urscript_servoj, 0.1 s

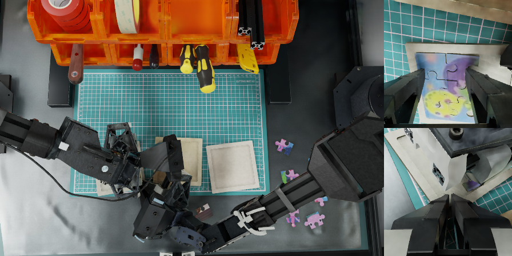R joints 34 45 -7 -73 57 101, -165 76 18, 52 67 -53, 85 -45 26, 0. L joints -21 19 18 10 58 -34, -108 108 22, 16 2 -99, -98 -11 -16, 37. Camera -186 -10 790, 19 -3 -98, -2 -100 3
servoj([0.5933, 0.7902, -0.1183, -1.2771, 0.9977, 1.7601]) # right
rq_move(255) # right
servoj([-0.3740, 0.3361, 0.3114, 0.1826, 1.0105, -0.5969]) # left
rq_move(88) # left

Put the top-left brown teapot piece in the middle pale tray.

servoj([0.5963, 0.7893, -0.1119, -1.2638, 0.9887, 1.7536]) # right
servoj([-0.4263, 0.3227, 0.3117, 0.2261, 1.0042, -0.6691]) # left
rq_move(94) # left
